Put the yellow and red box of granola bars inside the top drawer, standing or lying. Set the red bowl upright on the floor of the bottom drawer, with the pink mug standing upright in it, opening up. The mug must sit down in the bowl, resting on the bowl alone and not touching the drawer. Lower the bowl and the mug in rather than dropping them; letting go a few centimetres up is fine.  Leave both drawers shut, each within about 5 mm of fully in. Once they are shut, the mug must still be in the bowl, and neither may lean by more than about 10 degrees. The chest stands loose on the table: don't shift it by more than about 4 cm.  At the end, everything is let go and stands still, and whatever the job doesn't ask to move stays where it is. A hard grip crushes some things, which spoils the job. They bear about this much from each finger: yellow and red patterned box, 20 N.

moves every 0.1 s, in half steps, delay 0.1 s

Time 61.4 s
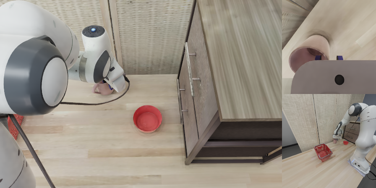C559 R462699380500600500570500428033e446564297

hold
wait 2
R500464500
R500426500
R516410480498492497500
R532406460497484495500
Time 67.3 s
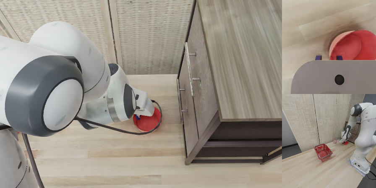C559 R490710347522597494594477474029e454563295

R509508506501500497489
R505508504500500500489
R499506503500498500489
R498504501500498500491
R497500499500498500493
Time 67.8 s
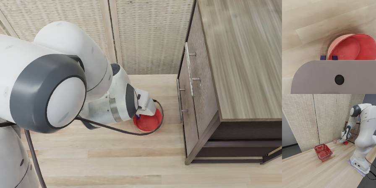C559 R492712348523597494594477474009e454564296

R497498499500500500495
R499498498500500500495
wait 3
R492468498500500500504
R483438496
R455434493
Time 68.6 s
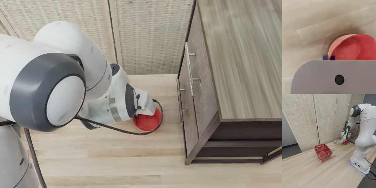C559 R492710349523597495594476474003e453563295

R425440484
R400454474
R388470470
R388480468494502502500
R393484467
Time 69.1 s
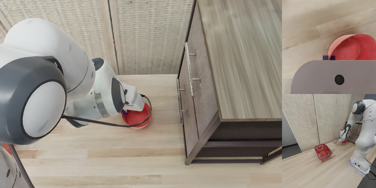C559 R477704349523597496594477475003e448559289

R422486472
R423486474
R420486473
R410486472
R426484474
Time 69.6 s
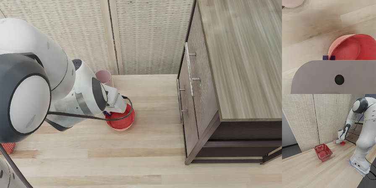C559 R461705347522597495594478475003e443557287

R426488474
R433492474
R436496475
R440498474
R460496478
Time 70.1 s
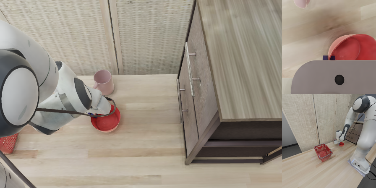C559 R447705346522597495594478475003e440557286

R478504481
R492512484
R497518485
R497522485
R497524488
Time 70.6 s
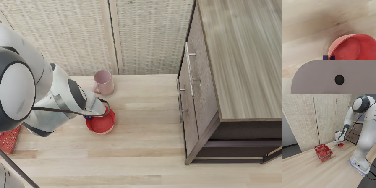C559 R445707344522597494594477475003e438557287

R496524493
R496524498
R498522501
R499516503
R501512504
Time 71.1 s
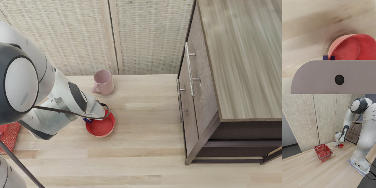C559 R444710343522597493594477475003e438559290

R501506504
R501504504
R501502504502500499532
R502502503502500499532
R501502502502502499521
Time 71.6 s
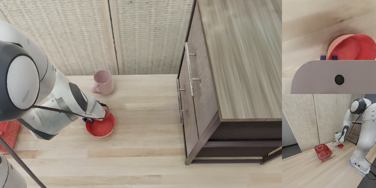C559 R444711343523597494594477475029e438559291

hold
hold
hold
hold
hold
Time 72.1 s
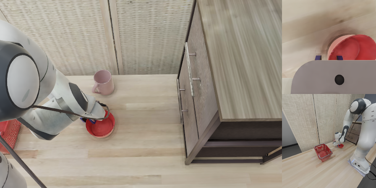C559 R444711344523597494594476474033e438559290

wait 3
R492466503
R483430504
R502410506497498495509
R525400503494496487509
R559412500491494479505
R582430497488494474500
R597444499486492471500
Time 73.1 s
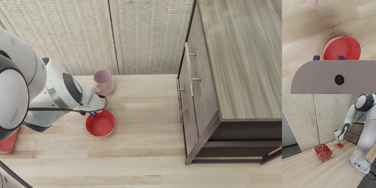C559 R448699347531595493591469474041e438555282

R582462497488494477500
R584466500489494476500
R587466501487494473500
R595462503488494470500
R578466502489496476500
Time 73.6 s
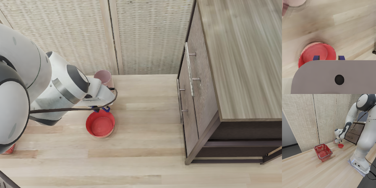C559 R464693348546588490586453481041e440554279

R579468504491498475500
R586468504489498472500
R594466506486496468500
R577474505488498474500
R580474505488498474500
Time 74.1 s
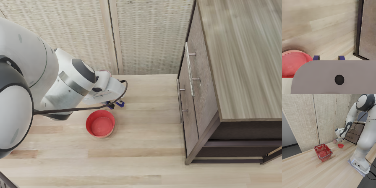C559 R478688349560579488578439486041e441554280

R584474505489498472500
R595470507488498470500
R577476505489500476500
R580476505489500476500
R583474506489498472500
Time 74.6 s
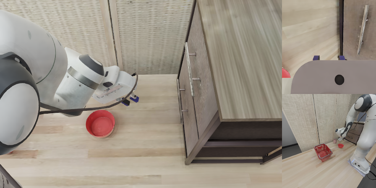C559 R493683351572568486568427491041e443556283

R593470507489498469500
R575476506491500475500
R579478504489500476500
R584478505488500474500
R596476504489500472500
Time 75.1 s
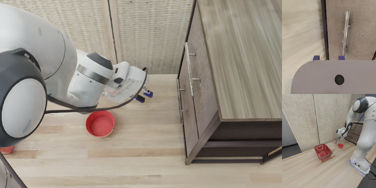C559 R507679353582555486555417496041e444557287

R573484503491500479500
R574496497492502484500
R575502494493502485500
R561504494495502489500
R558510491495502492500
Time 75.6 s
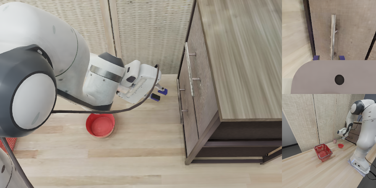C559 R521678353588545485546411500041e446560291

R554516491497502495500
R551520491
R541518493
R536518493
R530516495
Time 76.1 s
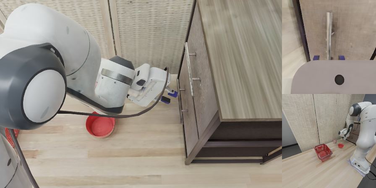C559 R529680352589542484543410501041e448563295

R528514496
R526514495
R526512495
R526512495
R523512495
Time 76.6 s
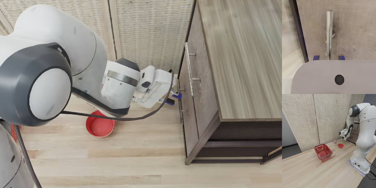C559 R532682351589542485543410501041e449564297

R521510496
R514508496
R511506498
R508504497
R506502498
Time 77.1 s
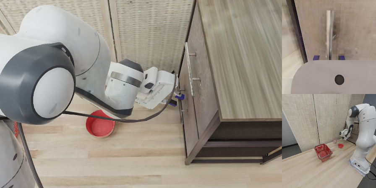C559 R534683351589542484543410501041e450565298

R505502497499502503492
R505502497499502503492
R505502497499502503485
R503502498499502503485
R500502500498500501485
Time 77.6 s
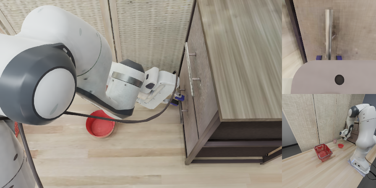C559 R535683351589543484543410500023e451565298

R497502502498500501486
R497500502498500501488
R498500501498500501491
R498500501498500501493
R498500501498500501495
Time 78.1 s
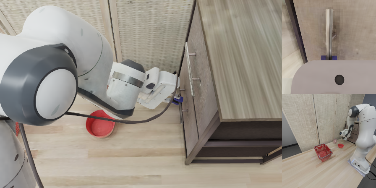C559 R535683351589543484544410500010e451565298

R498500501498500501495
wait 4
R481500500
R462500501
R435500499
R407500501
R383500500
R369500500
R387500499
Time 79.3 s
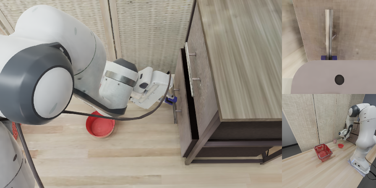C559 R526683351589543482543410499010e448564297

R386500500
R386500500
R402500499
R395500499
R390500500
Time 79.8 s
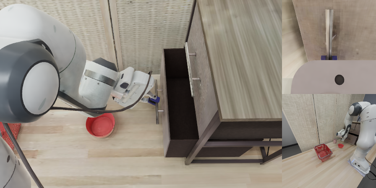C559 R511683351588543482544410500010e444562295

R405500500
R397500500
R399500499
R412500500
R419500500
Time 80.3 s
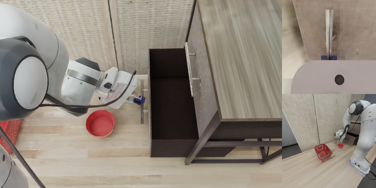C559 R497683351588543481544410500010e440561294

R425500499
R442500499
R444500498
R447500499
R447500499
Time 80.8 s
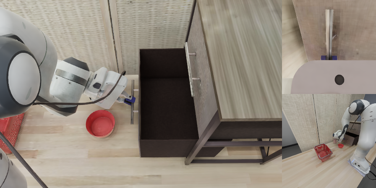C559 R490683351588543481544410500010e437561293

R454500499
R457500500
R458500498
R457500500
R456500498
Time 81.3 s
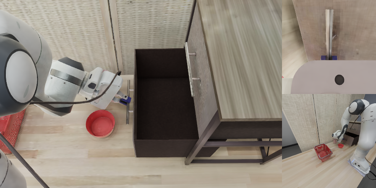C559 R486683351588543481544410500010e436561293

R454500499
R461500499
R468500499
R473500499
R476500499
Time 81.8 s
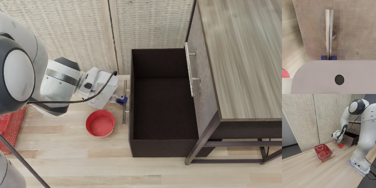C559 R483683351588543482544410500010e435561293

R476500499
R476500499
R476500499
R476500499
R476500499
R476500499
R476500499
R476500499
R476500499
R476500499500496500525
R476500499500494500525
R479498497500496500517
R491498494
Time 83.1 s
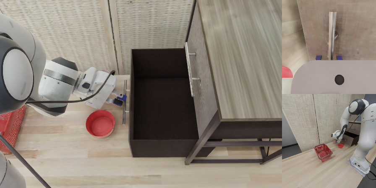C559 R480684352589544484544410501033e434561293

R504498488
R510498486
R511496488
R480484494501504502500
R446472502503502505500
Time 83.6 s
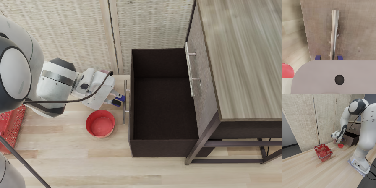C559 R480684351588544483544410501033e433560292

R435468506503500505500
R417466501506500517500
R412468493510504530500
R433474489507504526500
R431478485510504537500
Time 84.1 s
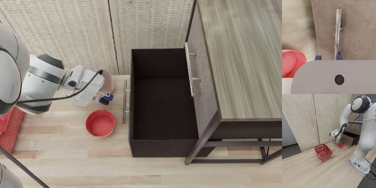C559 R466681351582554482554416495033e433557286

R425484480511504543500
R414488477514504551500
R408486476517504551500
R411490477518504553500
R415494476518504553500
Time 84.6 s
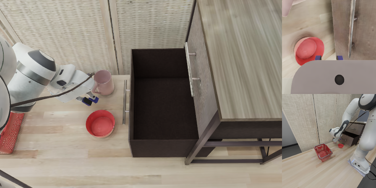C559 R450680348562577484575436485033e435553275

R428510478518504553500
R439522480518504553500
R466550484516506550500
R489564490513504542500
R506570494510504534500
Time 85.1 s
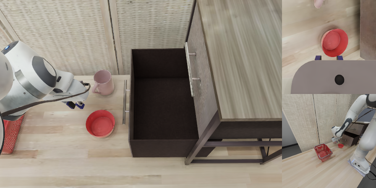C559 R439685345533594491591465476033e437551268

R511558498506502524500
R510554501503500515500
R509548503502500506500
R508544505
R508540505
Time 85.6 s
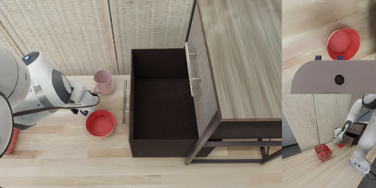C559 R440694344523597493593476473033e438552272

R510536505501498502500
R512532507
R513530506
R513528506
R512528507
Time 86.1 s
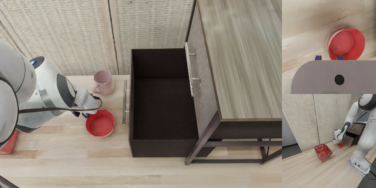C559 R440698343522597493594477474033e437553277

R509522506
R507516507
R507512507
R508508509
R508508509
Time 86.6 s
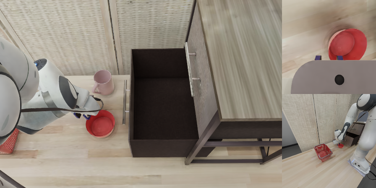C559 R441700343522597493594477474033e437554279

R508508509
R505508508
R503506508
R500504507
R499502506
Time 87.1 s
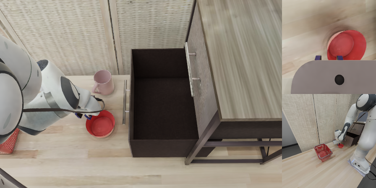C559 R442701344523597494594477474033e437554280

R498500504
hold
hold
hold
hold
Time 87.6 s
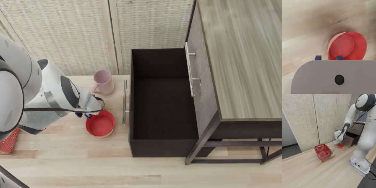C559 R442701344523597494594477474033e437555281

hold
R505520497
R510542493
R513562491
R515576490
R513560494
